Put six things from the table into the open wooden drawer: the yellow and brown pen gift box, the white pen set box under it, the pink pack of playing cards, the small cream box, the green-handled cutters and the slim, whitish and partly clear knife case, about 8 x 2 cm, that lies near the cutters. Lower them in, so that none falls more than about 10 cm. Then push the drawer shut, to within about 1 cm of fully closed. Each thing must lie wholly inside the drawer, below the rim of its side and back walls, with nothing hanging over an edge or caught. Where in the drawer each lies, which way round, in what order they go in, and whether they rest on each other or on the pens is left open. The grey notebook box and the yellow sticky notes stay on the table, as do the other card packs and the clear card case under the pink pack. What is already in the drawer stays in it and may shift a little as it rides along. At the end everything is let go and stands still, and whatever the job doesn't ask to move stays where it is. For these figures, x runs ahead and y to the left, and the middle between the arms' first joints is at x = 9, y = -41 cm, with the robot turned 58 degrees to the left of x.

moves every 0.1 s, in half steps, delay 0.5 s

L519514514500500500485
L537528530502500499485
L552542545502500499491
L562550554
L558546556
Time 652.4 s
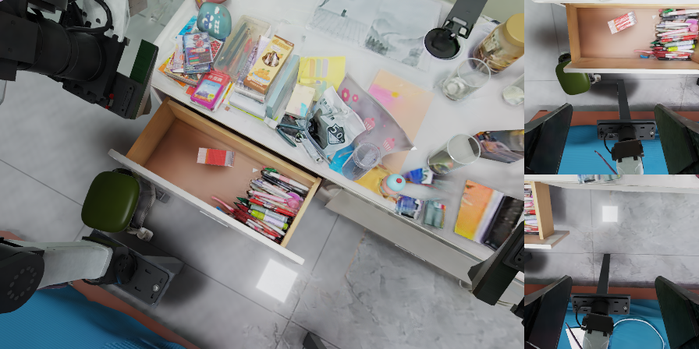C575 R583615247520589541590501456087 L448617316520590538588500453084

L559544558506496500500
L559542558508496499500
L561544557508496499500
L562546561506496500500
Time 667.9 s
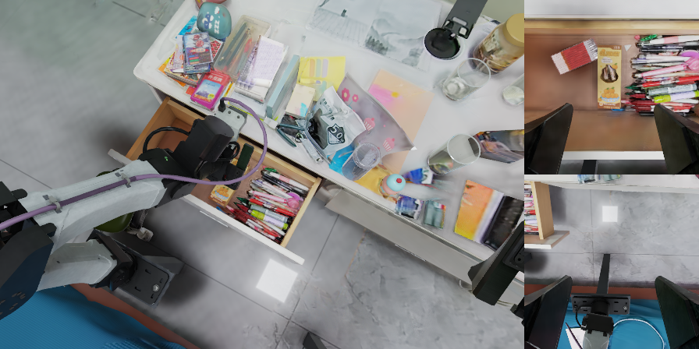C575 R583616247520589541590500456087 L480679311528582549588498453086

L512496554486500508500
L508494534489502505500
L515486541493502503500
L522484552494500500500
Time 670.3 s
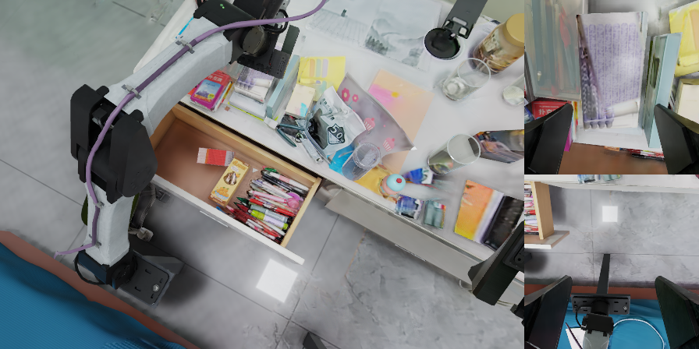C575 R583616247520589541590500456087 L500664362518585549593502462086

L494494492494502500500
L494494492494502500500
L495496493
L497500497
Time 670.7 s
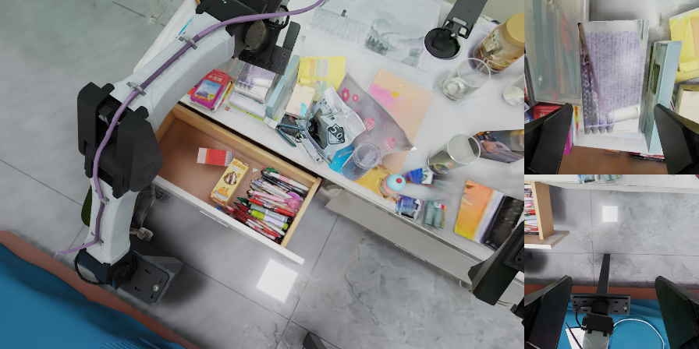C575 R583616247520589541590500456087 L500665363518586548593502462086

hold
hold
hold
hold
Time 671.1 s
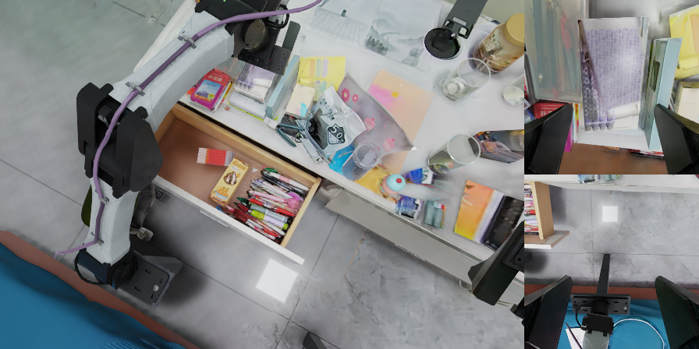C575 R583616247520589541590500456087 L499664362518587546593501462086

hold
hold
L499516503
L498532505502502499500
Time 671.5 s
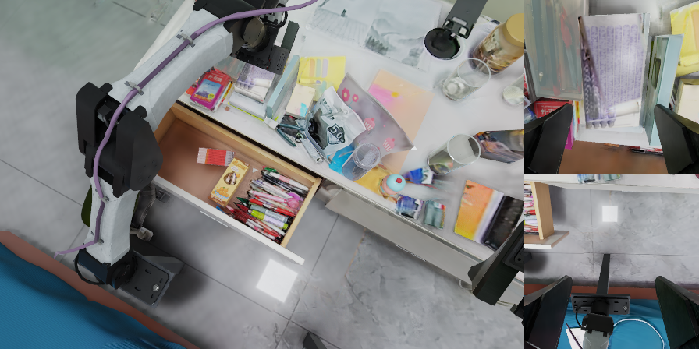C575 R583616247520589541590500456087 L499664362518587545592501462086

L499548509
L500558511
L506548515
L509544516
L507534512
L507526510
L505518507
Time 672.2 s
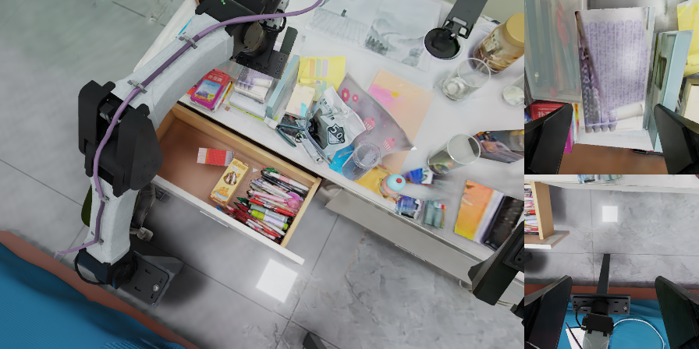C575 R583616247520589541590500456087 L498670361517588544592501461086

L502514506
L502514504
L501516502
L500512500
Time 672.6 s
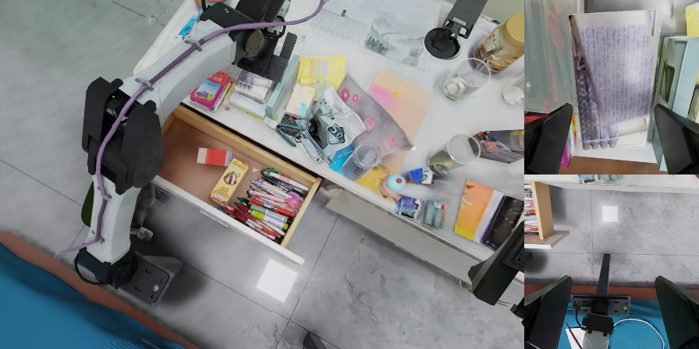C575 R583616247520589541590500456087 L499674363518588545592501461086

L500508500
L501502502501500497478
L501498502501500497478
L498498501500500500486
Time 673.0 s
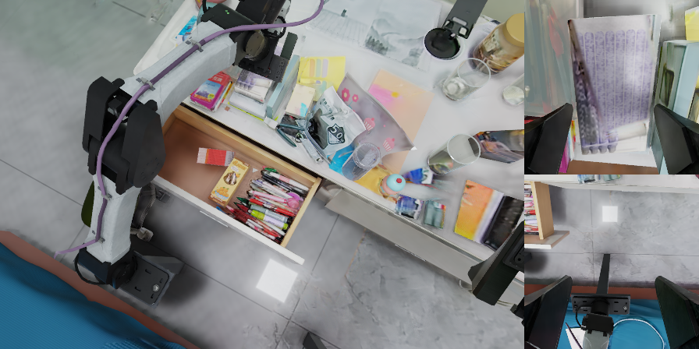C575 R583616247520589541590500456087 L499675363518587545592501461086

L498498501500500500487
L498498501500500500487
L498498501500500500487
L498474501
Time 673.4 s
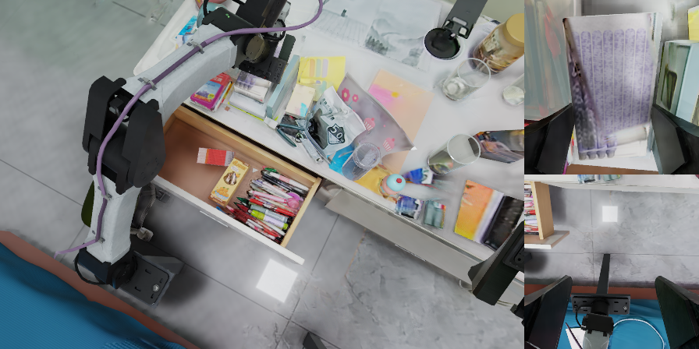C575 R583616247520589541590500456087 L499676363519587545592500460078

L500452500
L492418492
L488390488
L469404463502502499490
L451422440
L441432427502504499490
L443430433508506494490
L450430443514506492490
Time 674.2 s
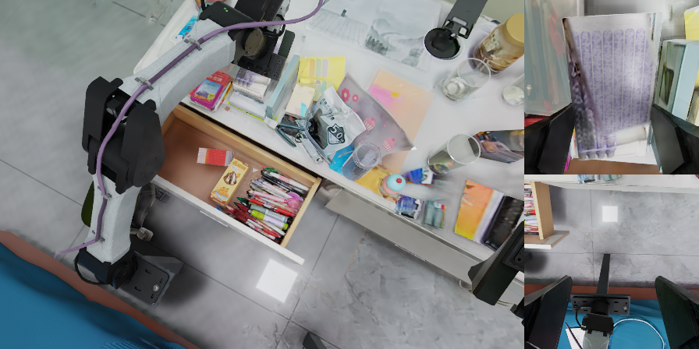C575 R583616247520589541590500456087 L499671364519587545592500461078

L457436449514506492490
L458440452516506491490
L458444452515506489490
L457448451513506490490
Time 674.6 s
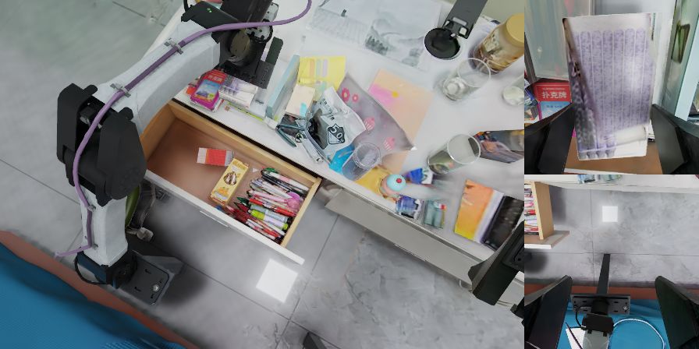C575 R583616247520589541590500456087 L489668352516591539592501460078

L456448451515506489490
L457452451516506491490
L457458449514506492490
L459468448514508492490
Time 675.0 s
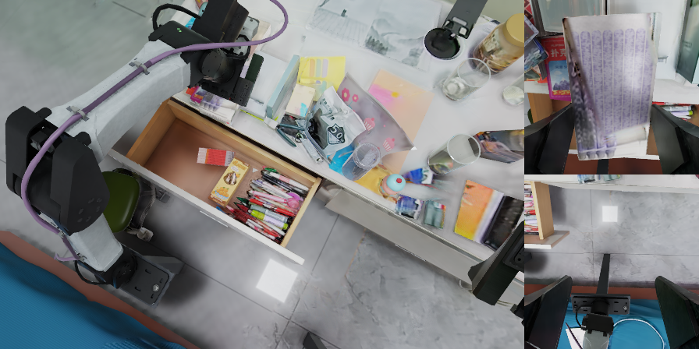C575 R583616247520589541590500456087 L479667341517591539591501458078

L460476452512508493490
L462484455512506493490
L478478473512506493490
L486482482512506493490
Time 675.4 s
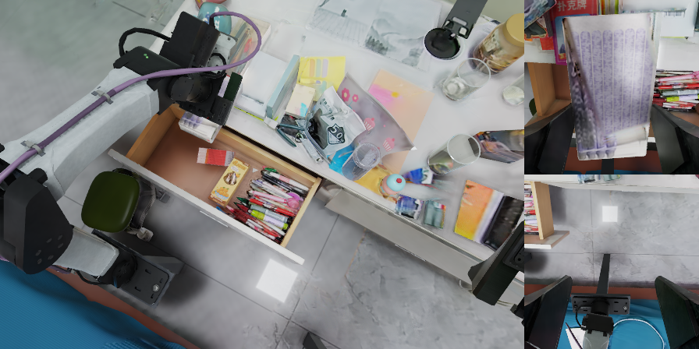C575 R583616247520589541590500456087 L470665331518590539590501457078

L491484489512506493490
L490490487512504493490
L491486489512504493490
L498482494512504493490
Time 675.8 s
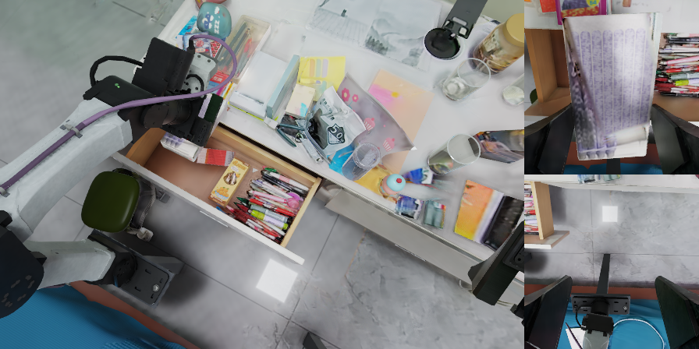C575 R583616247520589541590500456087 L462667322519590539589500455078

L500478500512504493490
L500478500512502493490
L499480498512502493490
L498480496513502495490
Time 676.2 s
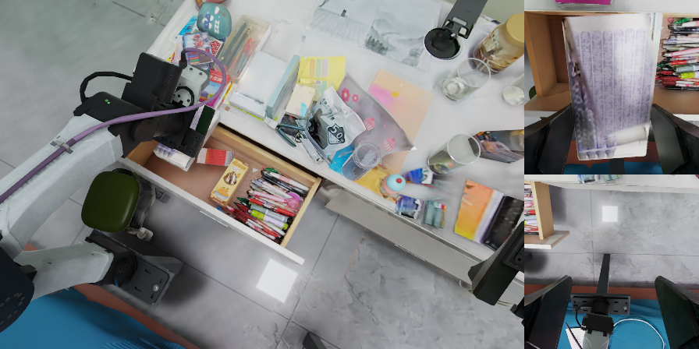C575 R583616247520589541590500456087 L459670318520590539589500454078

L502478499513502495490
L504476505511502495490
L506472508510502493490
L507472510510502493490
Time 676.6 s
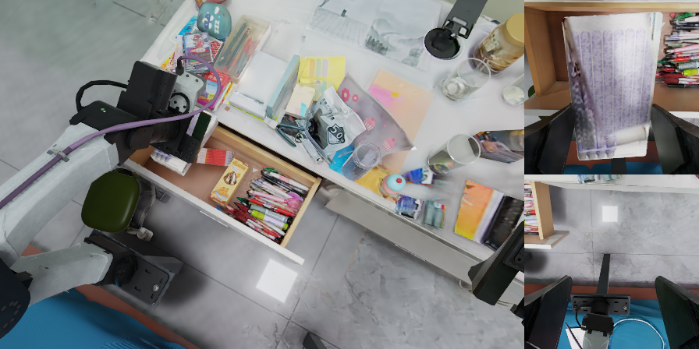C575 R583616247520589541590500456087 L457672317521590539588500453078

L508472508510502493490
L508472508511502495490
L509474507509502496490
L507482506507502497490
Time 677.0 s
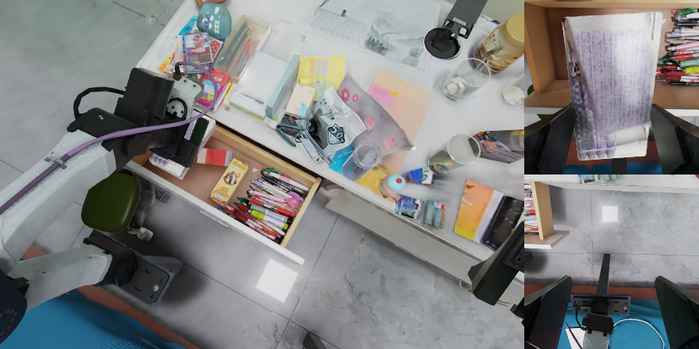C575 R583616247520589541590500456087 L456673315521589539588500453078

L506490504
L504492505
L504494505
L502496504
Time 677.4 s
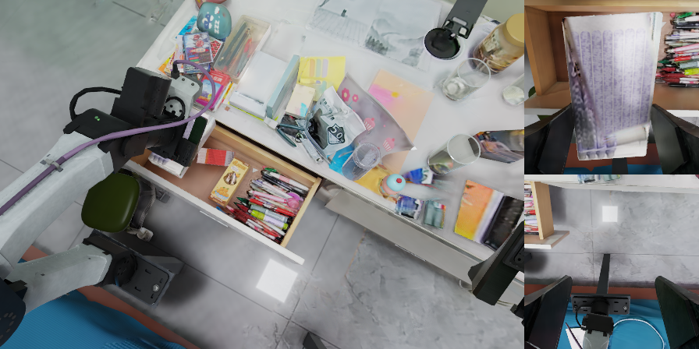C575 R583616247520589541590500456087 L456670316522588542588500453078

L502496504
L502496504
L501496502
L501496502
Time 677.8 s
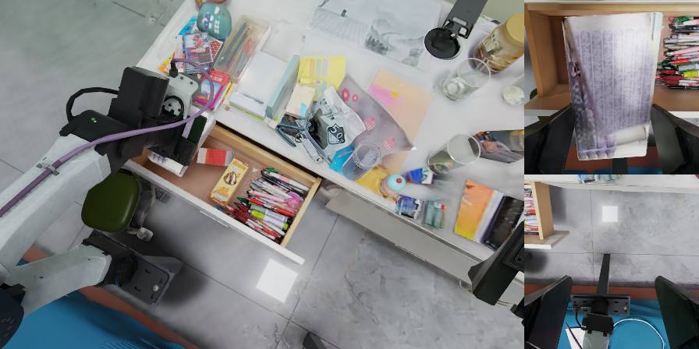C575 R583616247520589541590500456087 L457669317523587544588500453078

L501496502
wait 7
L500530500
L500558500
L499588498
L495614489494500502490
L496602491493500503490
L498598496
L501596502
L499590498
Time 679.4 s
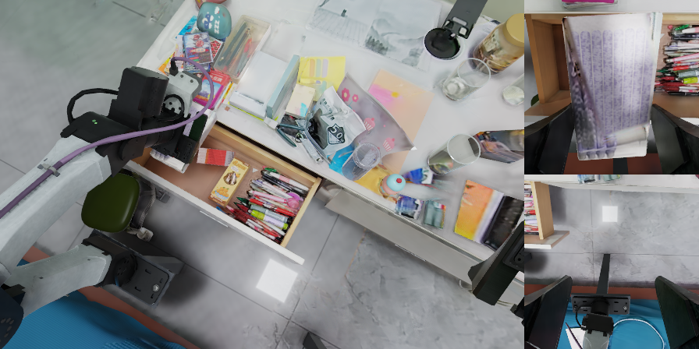C575 R583616247520589541590500456087 L457675318524586546588501453078

L496598491
L497598493
L497590493
L495594489
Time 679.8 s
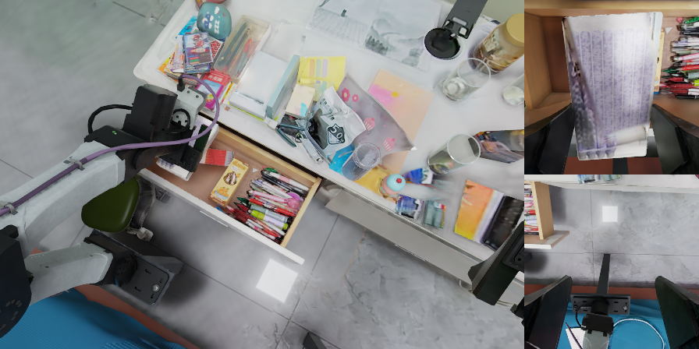C575 R583616247520589541590500456087 L457686318524586545588500453078

L496594491
L495586489
L494592485
L495592487
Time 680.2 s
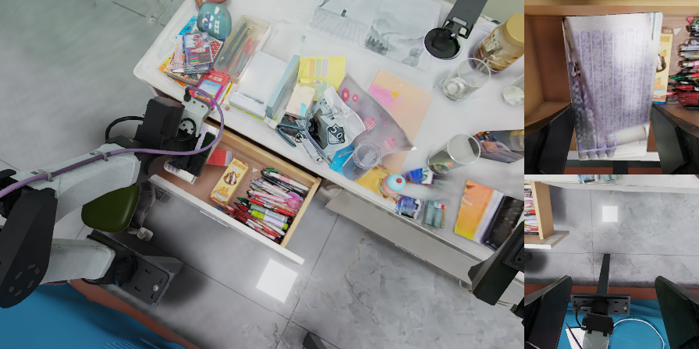C575 R583616247520589541590500456087 L457700318523587544588500453078

L494584485
L491588480
L492590482
L491586480
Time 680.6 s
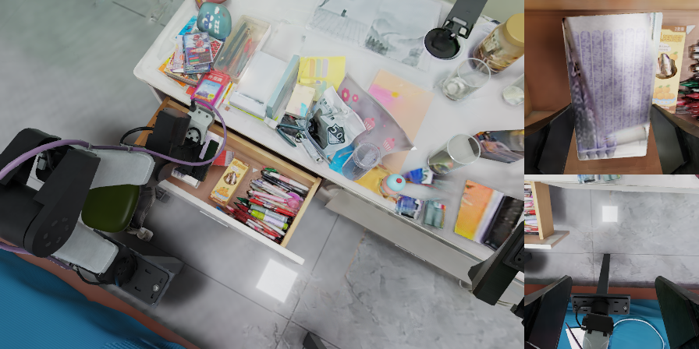C575 R583616247520589541590500456087 L457710318523587544588500453078

L491574480
L495540489
L498522494
L495514489500500500514
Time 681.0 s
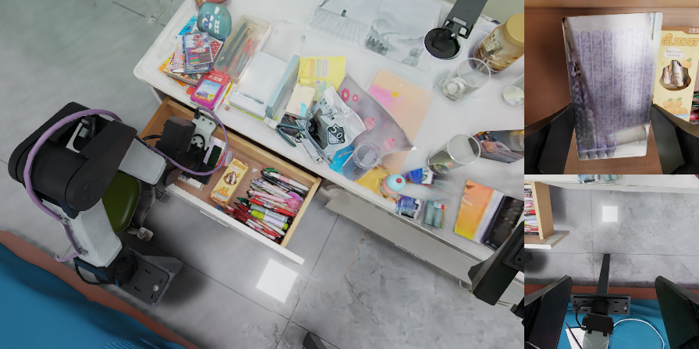C575 R583616247520589541590500456087 L458723319523586544588500453078

L491518480496500502510
L488522472493500503509
L483524466489500505500
L483524464487500505500
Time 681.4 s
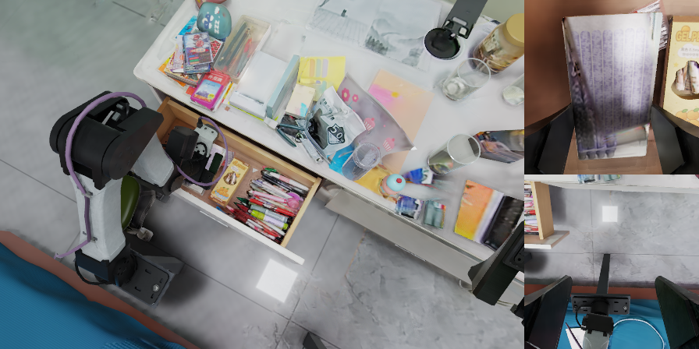C575 R583616247520589541590500456087 L458730319524586545588500453078

L485518469489500505500
L489484474493500503500
L491452480494500502500
L495408489
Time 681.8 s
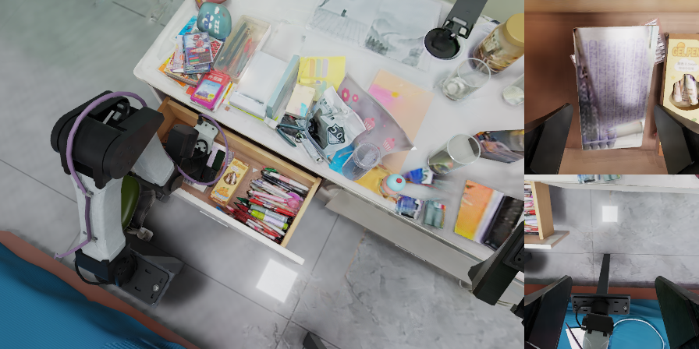C575 R583616247520589541590500456087 L458730320525584547588501453086

L502374504
L499362498
L489370479489498505500
L485378469483498507486
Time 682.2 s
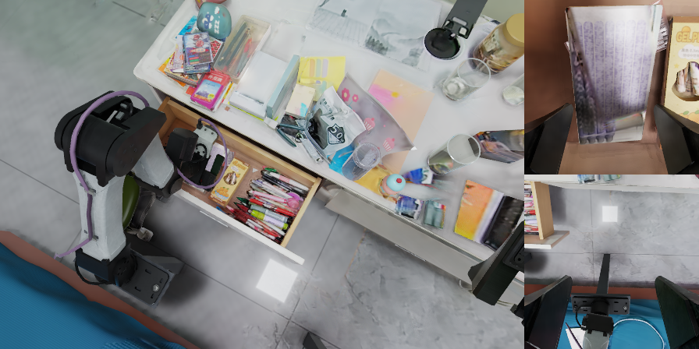C575 R583616247520589541590500456087 L457728316523587544588500453086

L487376473483498507486
L491372484485498506491
L492372490485498506500
L499386518489498505500
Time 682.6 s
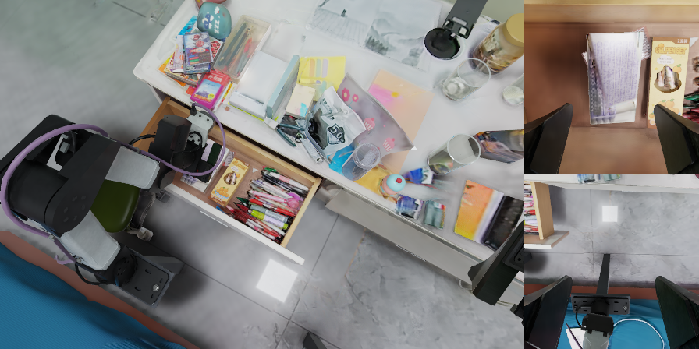C575 R583616247520589541590500456087 L458708320526583550588501453086

L504396542491498504500
L511428556494498502500
L509460563
L506486556494498502500
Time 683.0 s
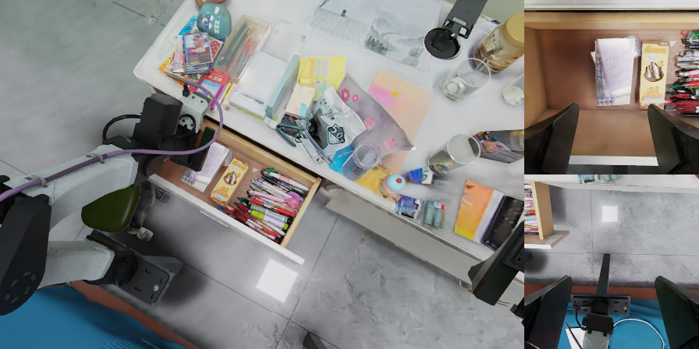C575 R583616247520589541590500456087 L459687322526583549588501453073

L502490540
L504482540
L504480542504498498500
L505482543
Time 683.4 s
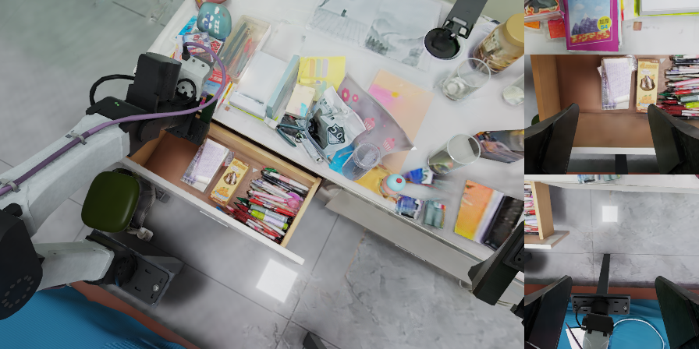C575 R583616247520589541590500456087 L463674334526583549588500453073

L503486538
L504482535505498496500
L503480533505498496500
L502480532506498498500
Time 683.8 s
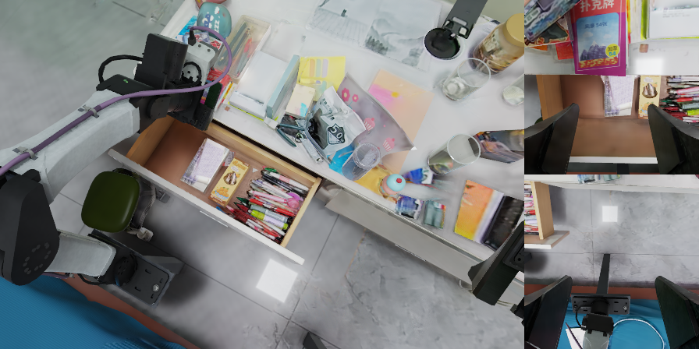C575 R583616247520589541590500456087 L465674339525584548588500453073

L504478535507498497500
L503478533507498497500
L503478533507498497500
L504478529507498497500
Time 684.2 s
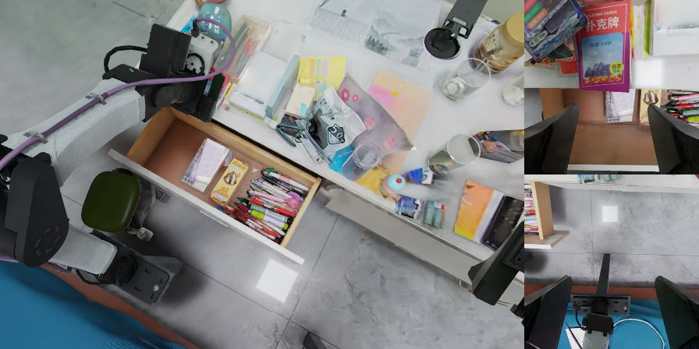C575 R583616247520589541590500456087 L465675342526584547588500453073

L502476525507498497500
L500476522507498497500
L500476522507498497500
L500476522507498497500
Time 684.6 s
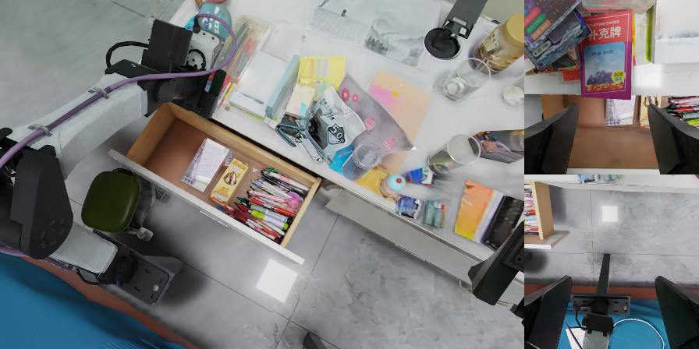C575 R583616247520589541590500456087 L466675345526584548588500453073

L500476522507498497500
L501480517506498498500
L499490509
L499496503
hold
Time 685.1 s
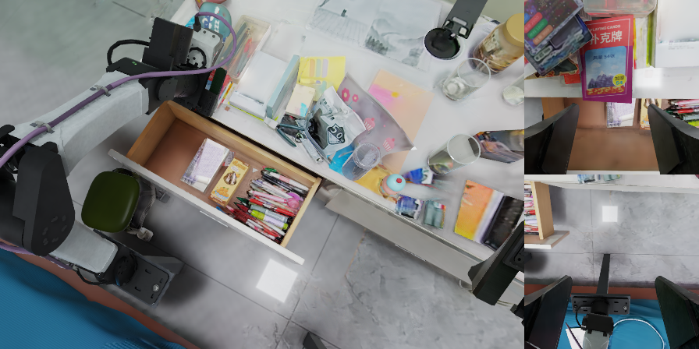C575 R583616247520589541590500456087 L466675346526584548588500453073

hold
hold
hold
L499516503
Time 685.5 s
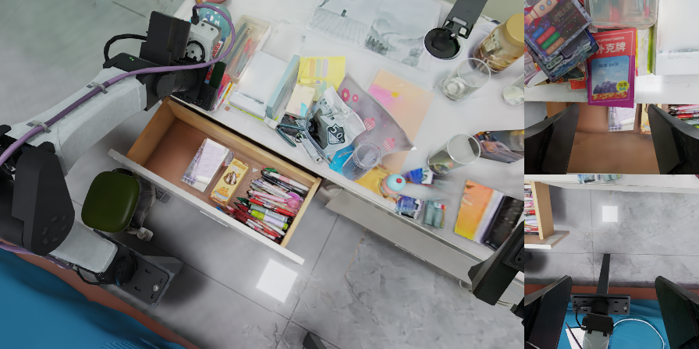C575 R583616247520589541590500456087 L466672348526582550589500454073

L499534507500496500500
L499550507
L499566503
L496566495
L496558495
L496540495
L495532493
L494526492
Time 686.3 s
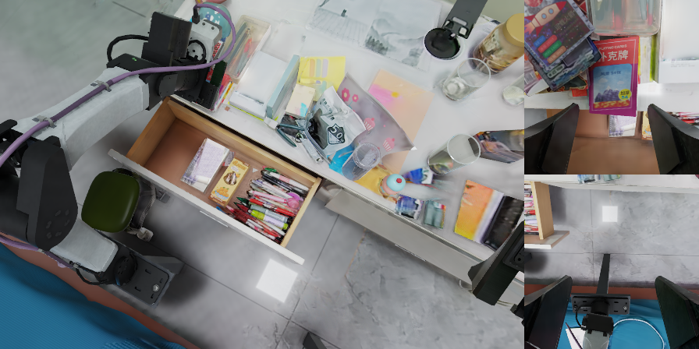C575 R583616247520589541590500456087 L467676350527582551589500454073

L493524488
L492524486494496502500
L492524486494496502500
L491526484494496502500
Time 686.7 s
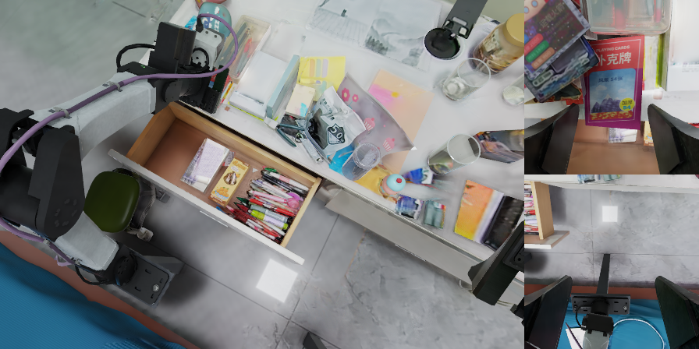C575 R583616247520589541590500456087 L467681351527581552589500454073

L492522486494496502500
L494514492496496502473
L497504499498496501473
L498500501500498500484
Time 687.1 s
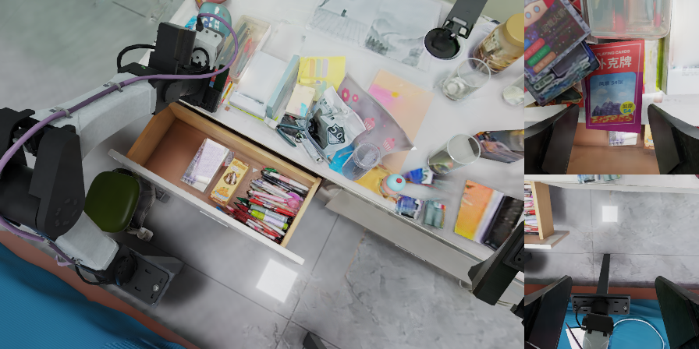C575 R583616247520589541590500456087 L467682351527581552589500454073

L497502497499498503487
L497502497499498503487
L497502497499498503487
L495488493
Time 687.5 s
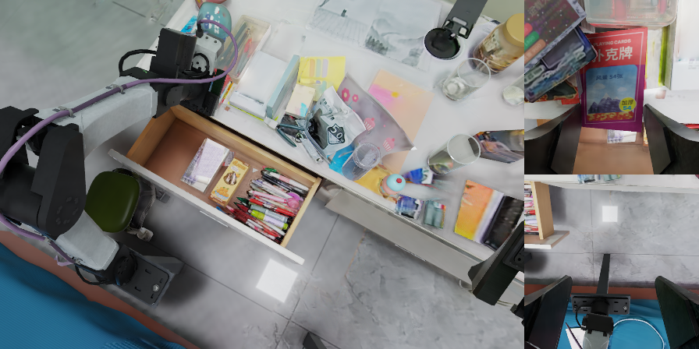C575 R583616247520589541590500456087 L467684350527582551589499455059

L493476490
L486470461
L478466431
L479466435
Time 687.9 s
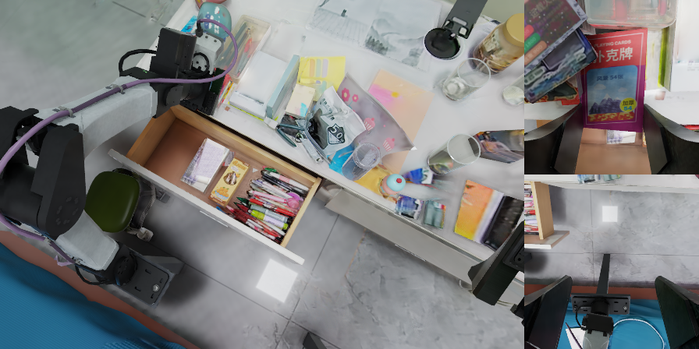C575 R583616247520589541590500456087 L467684350526582551589499455059

L483464433502502499490
L486464436506504498490
L486464426507506497490
L495460446509506496490
L501462456509506496490
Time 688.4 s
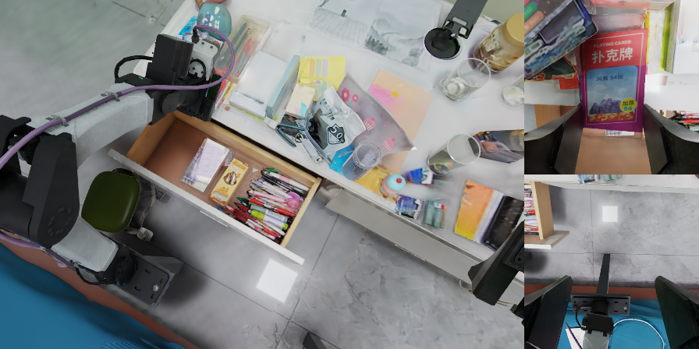C575 R583616247520589541590500456087 L463683342524584549590499457059

L505468461507508497490
L504472459506508498490
L504472464507508497490
L505472472507508497490
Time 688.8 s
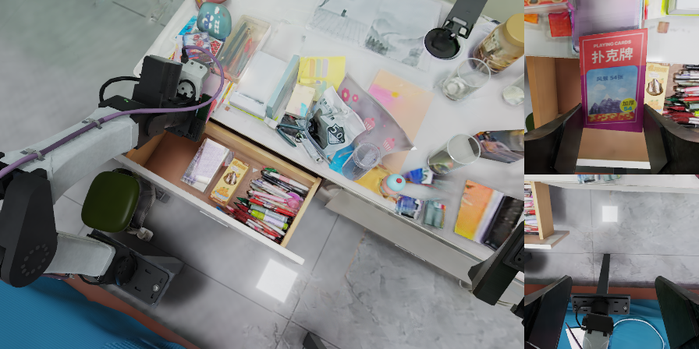C575 R583616247520589541590500456087 L459682330524584548590499457059

L505474476507506497490
L507474480507506497490
L507474480506506498490
L507474480506506498490
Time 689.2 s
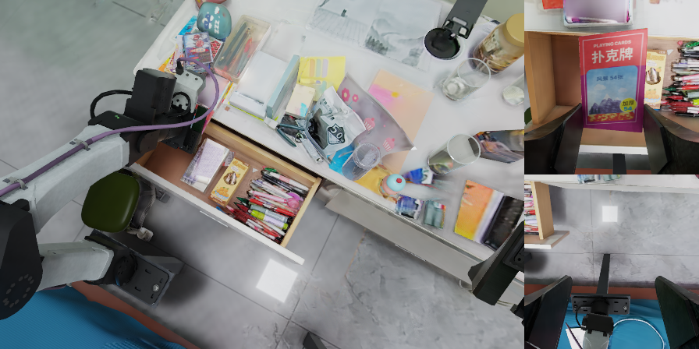C575 R583616247520589541590500456087 L458681324525584548590499456059

L507474480506506498490
L508476484506506498490
L509478490506506498490
L509478496506506498490
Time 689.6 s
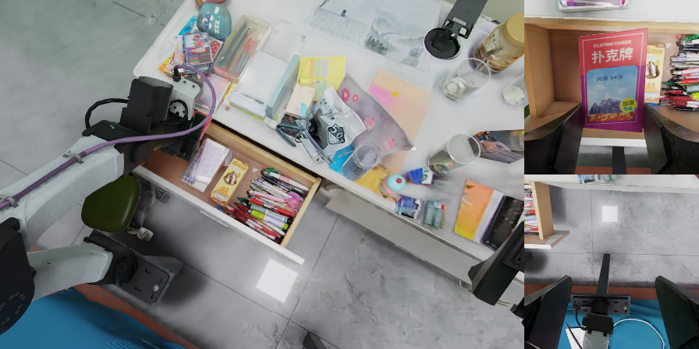C575 R583616247520589541590500456087 L457681321525584548589499455059

L509478496507506497490
L509478496507506497490
L510478498507506497490
L509480501506506498490
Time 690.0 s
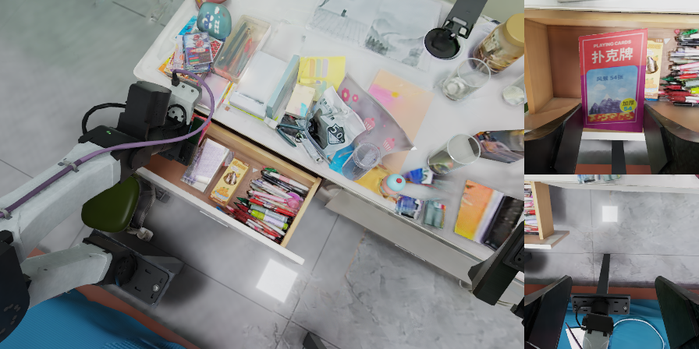C575 R583616247520589541590500456087 L457680319525584548589499455059

L506488500
L504494500
L505494502
L504494505
L504494505
